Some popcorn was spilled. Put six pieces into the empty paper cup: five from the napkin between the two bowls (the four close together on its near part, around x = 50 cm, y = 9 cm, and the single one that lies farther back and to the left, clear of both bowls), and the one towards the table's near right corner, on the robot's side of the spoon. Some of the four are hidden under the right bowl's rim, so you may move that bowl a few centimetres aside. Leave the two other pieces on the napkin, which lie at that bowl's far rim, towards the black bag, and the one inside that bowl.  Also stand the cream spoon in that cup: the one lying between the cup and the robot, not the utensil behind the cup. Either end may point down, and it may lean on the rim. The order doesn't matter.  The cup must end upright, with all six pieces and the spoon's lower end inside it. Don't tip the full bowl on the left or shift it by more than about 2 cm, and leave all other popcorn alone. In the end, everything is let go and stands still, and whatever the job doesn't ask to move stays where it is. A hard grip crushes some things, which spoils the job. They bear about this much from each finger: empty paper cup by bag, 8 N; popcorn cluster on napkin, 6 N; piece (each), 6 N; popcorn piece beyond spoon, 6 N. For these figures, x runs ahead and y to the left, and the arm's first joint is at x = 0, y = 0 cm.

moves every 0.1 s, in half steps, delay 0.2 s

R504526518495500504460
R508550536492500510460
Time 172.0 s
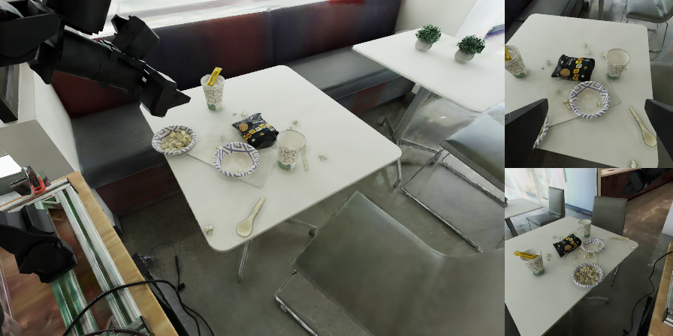C549 R465567359558561554567502425086

R513586558484500518460
R515604572479500522479
R515612581478500523500
R515612581478502523500
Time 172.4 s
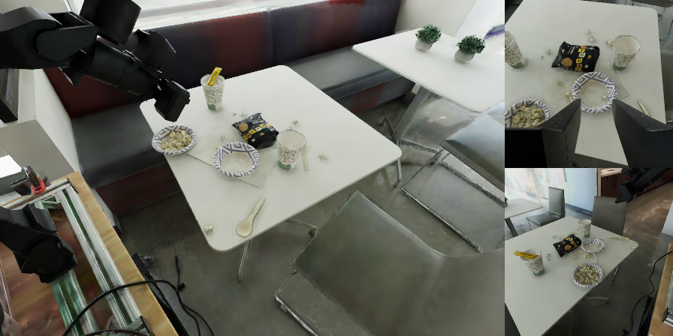C549 R467580368552570549567502426028

R517612580478500523500
R517612582478500525500
R517612582480500524500
R515612581478500523500
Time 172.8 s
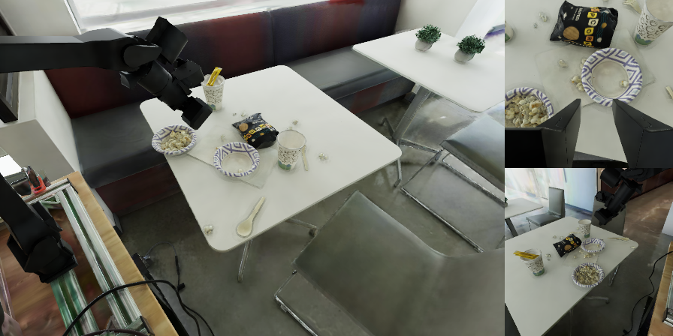C549 R471603384539585536566501425028

R515610581478500523500
R514606579479500522500
R510582561484500518500
R509560544489500514500
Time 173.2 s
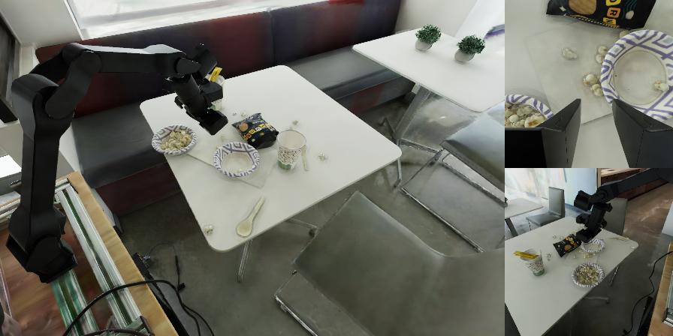C549 R474627400524595521566500425028

R505528522494500507500
R501508508
hold
hold
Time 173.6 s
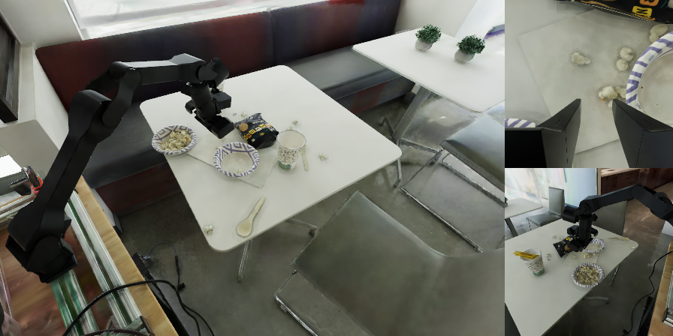C549 R475638407516598514566500425028

hold
hold
R505532496500498500500
R507562492500496500500
R516560482
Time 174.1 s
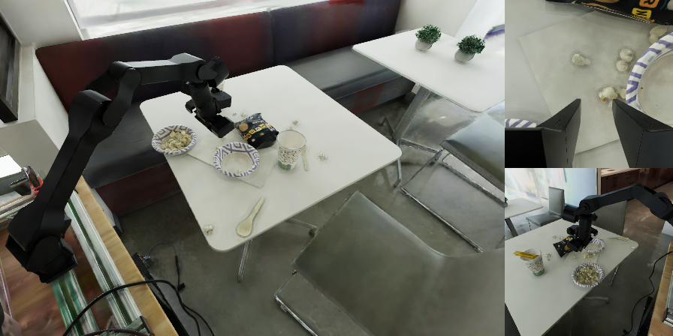C549 R475638408516598515566500425028

R522538477500496500500
R534514467
R537504461
R535500460
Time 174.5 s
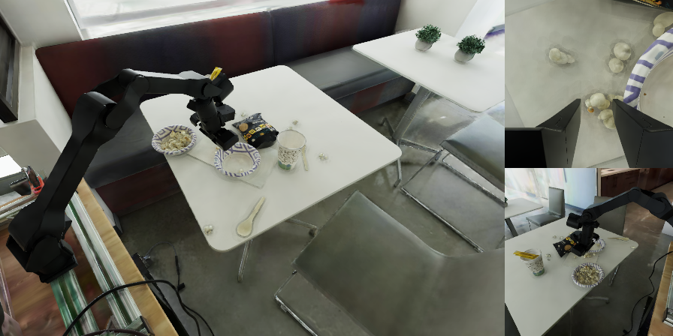C549 R479648404516598514567500426028

R532498464
R496484471501492497500
R461466478503484497500
R444458483505480496500
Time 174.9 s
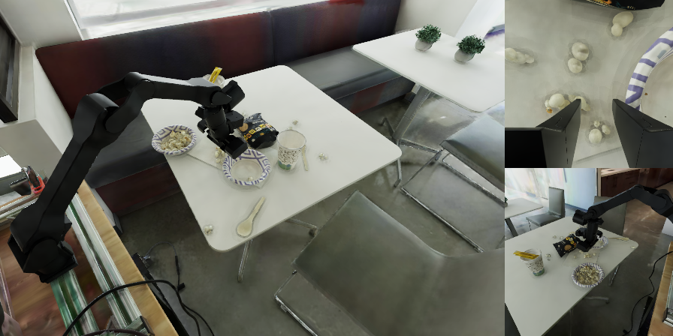C549 R485648396516598515568500427028

R445460481503482497500
R467476486502490499500
R489492496
hold
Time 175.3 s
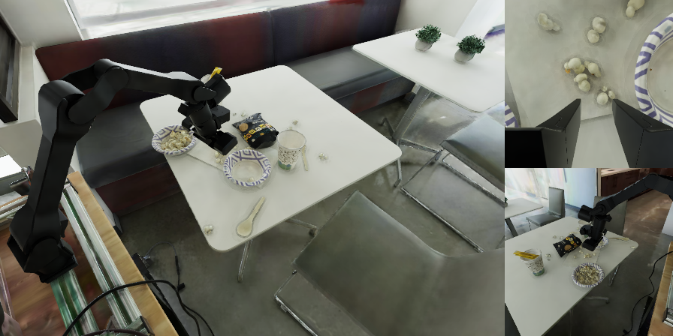C549 R476640393517597519576500435028

hold
hold
hold
R501506513498476501505
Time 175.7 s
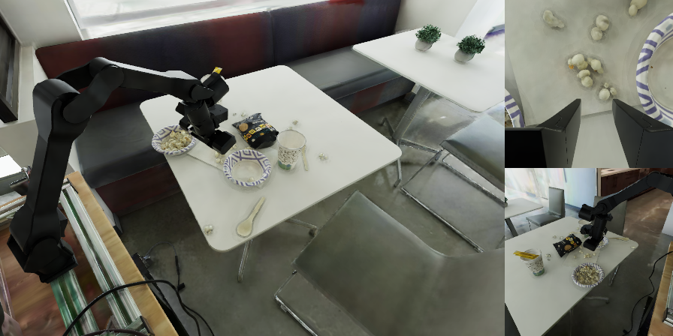C549 R475640392516597519577500436028

R503512527496452500505
R508518536494432501500
R508520538492426501500
R508522538493426503500
R508522538493428503500
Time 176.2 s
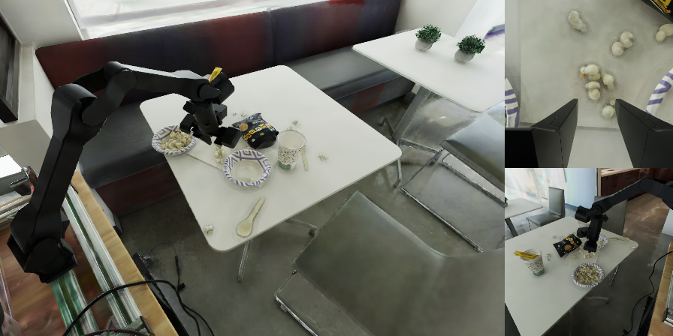C549 R476642399508597521594499465033

R505534526495456502500
R501542517498482501500
R500536509
R499526507
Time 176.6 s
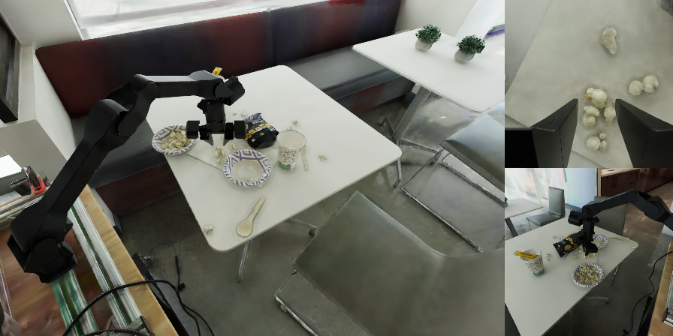C549 R477648406498598518600501504033

R500514504
R502506499
hold
hold
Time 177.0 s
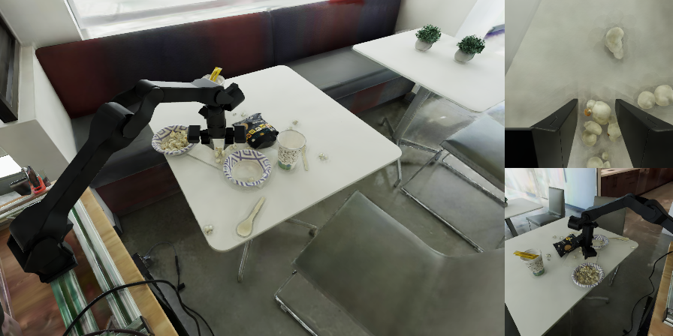C549 R477653407498598518600501504033

hold
R498498501500500500488
R500498500499500498488
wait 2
R502474499502504499500
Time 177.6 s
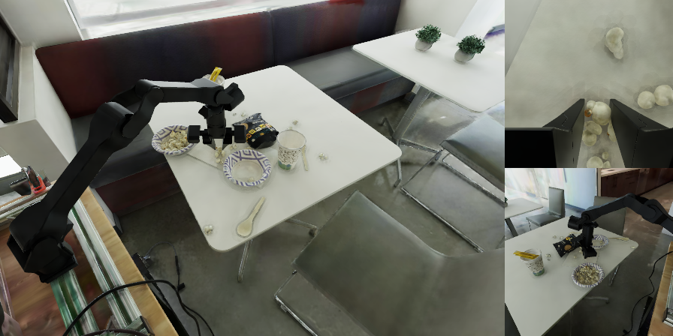C549 R477653407498598518600501505021

R502446499505510498500
R501434502507512497500
R498440501507512497500
R498468501504506498500
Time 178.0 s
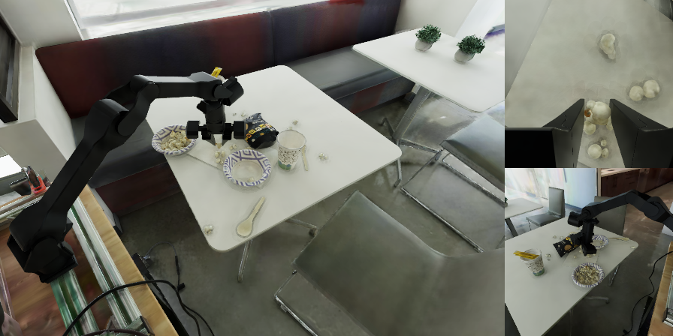C549 R477646407500598520600500501021

R500490500
hold
hold
hold
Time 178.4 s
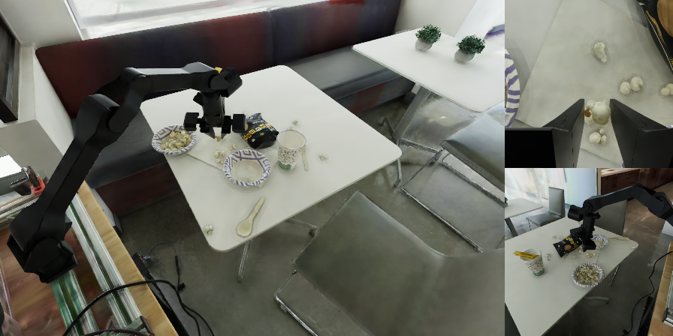C549 R477641407502597523600499496021

R527486492509516496500
R556472483517532490500
R601450472530554484500
R623436466537568481500
R638430462543574478500
R639428459543574478500
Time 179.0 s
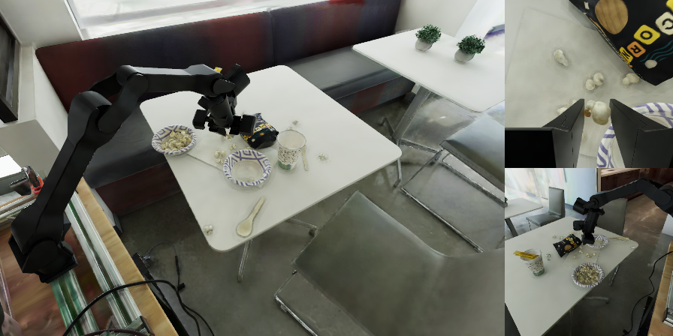C549 R491634403517593534595494470021

R641444458537566481500
R647458456534560483500
R630488468525542487500
R609510479516528491500
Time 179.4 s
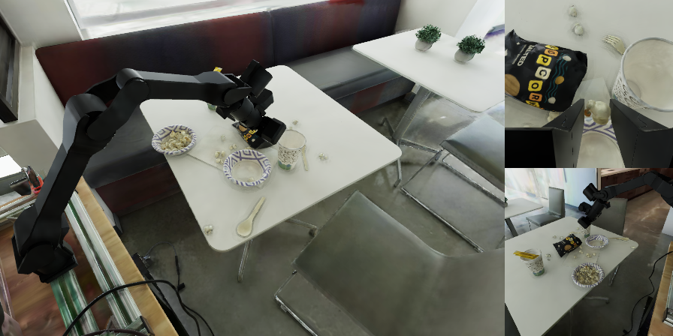C549 R519621393548577542569496427021

R571526503506512495500
R547534516
R521520512
R507504506
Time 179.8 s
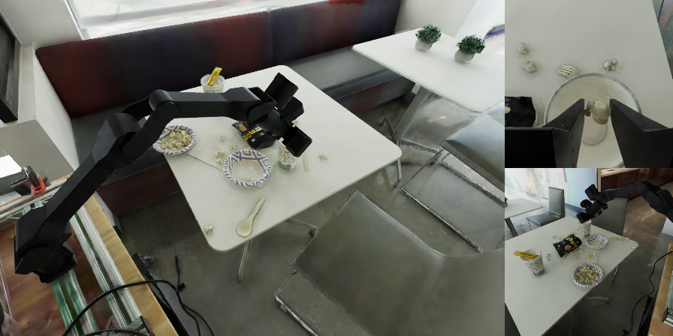C549 R538625390559571539555500416021

R502494499
R502496499
hold
hold
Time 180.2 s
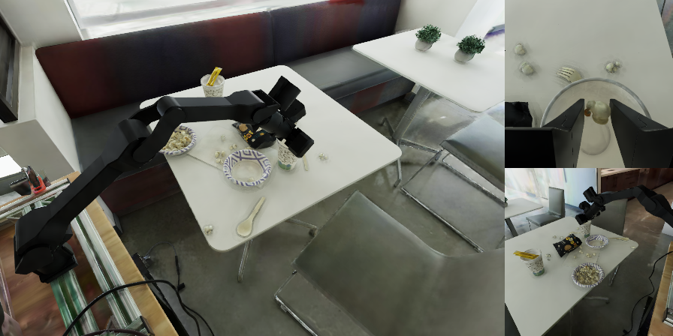C549 R539627391559571539555500416021

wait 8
R492492493500500500510
R482482490500500500510
R459472488498502505505
R441466485496506511500
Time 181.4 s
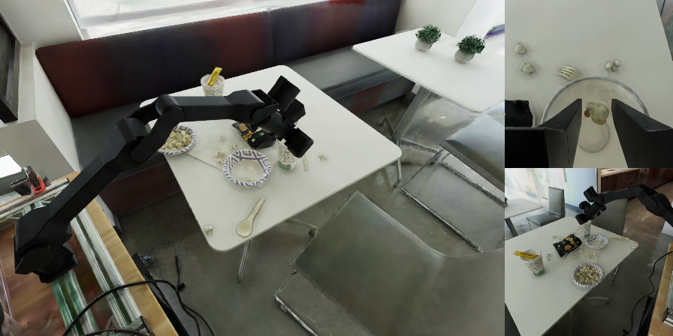C549 R538626390559571539555500416030

R405482499490514526500
R381500514484520538500
R369520522481522541500
R368536523482522543500
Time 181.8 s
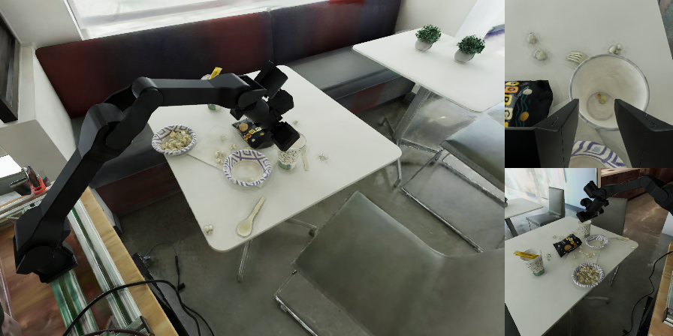C549 R525621389553579532550502413031

R372548518484522542500
R372556518483522541500
R377558518482522539500
R381556519482520539500
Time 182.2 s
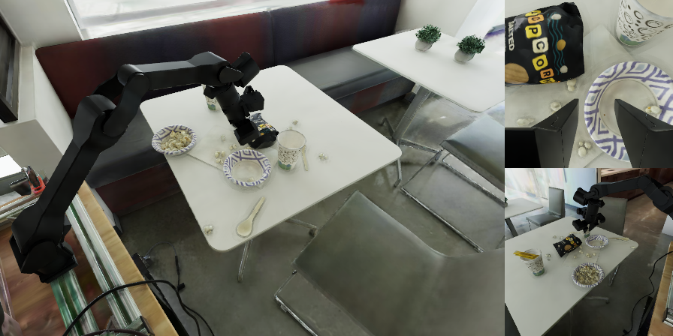C549 R499628393531594514535503406031

R406542516488516532500
R434528510492512521500
R471514504496506511500
R490504502
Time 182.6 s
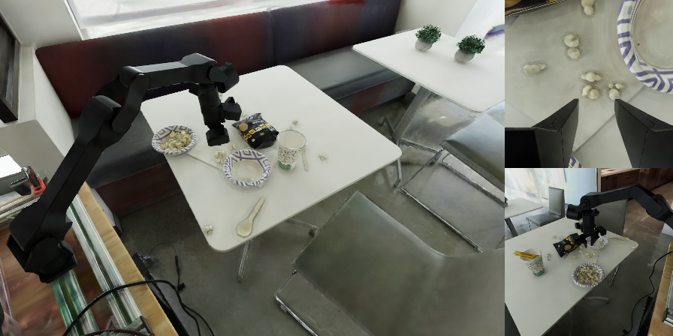C549 R478638396509600502522500403031

hold
hold
hold
hold
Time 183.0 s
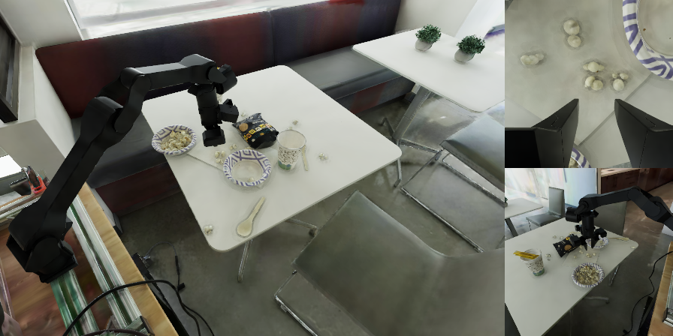C549 R475639397506600500520499402031

R501526502
R503554501
R504562500
R503558501
R503540501
R502532499
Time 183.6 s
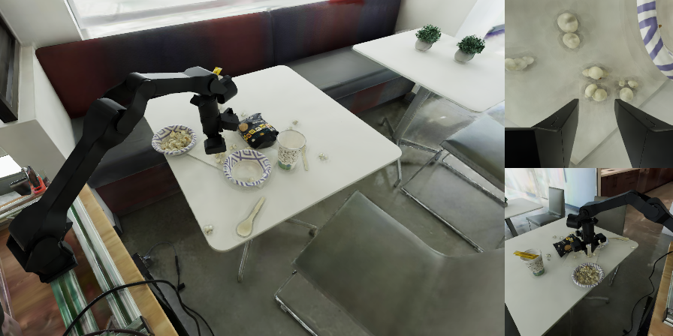C549 R476649397506600500521499402031

R502514499
R500504500
hold
hold
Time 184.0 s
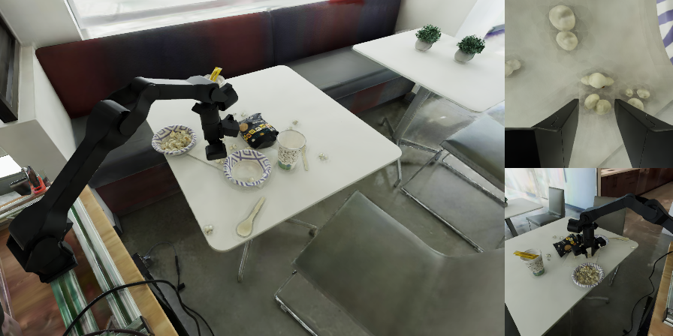C549 R476654397506600500521499402031

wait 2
R500500500500498500490
R502500499499498498490
hold
R500498500
R500470500503498497500
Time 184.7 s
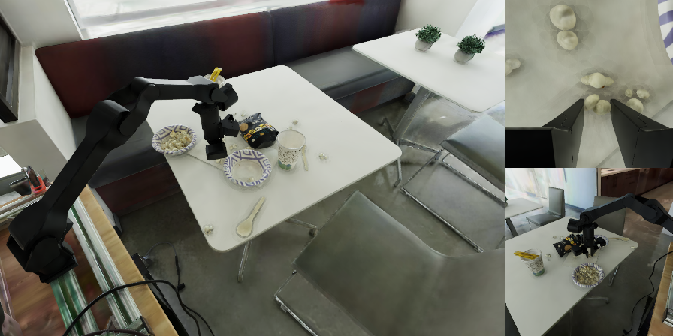C549 R476654397506600500521499402022

R500446500504496494500
R500436500503496492500
R500442500503496492500
R500468500
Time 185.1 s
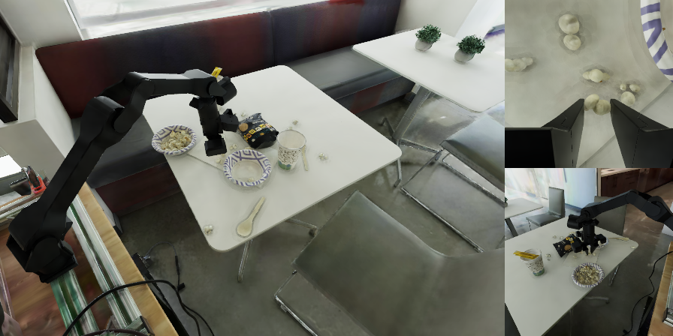C549 R476647397508600502522500403022

R502488499
hold
hold
hold
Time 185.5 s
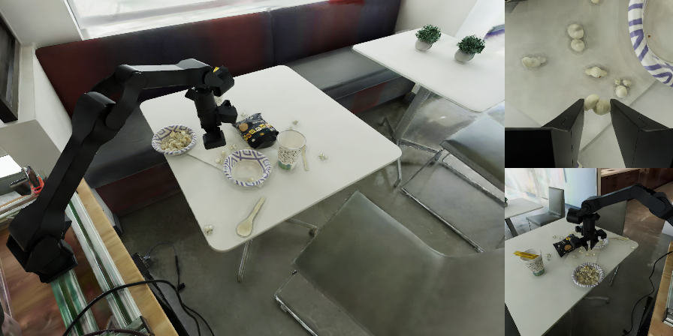C549 R476641397511599503524500403022

R526488495504496489500
R551476490507490481500
R585456484512484468500
R607444480517480459500
R620436479519476454500
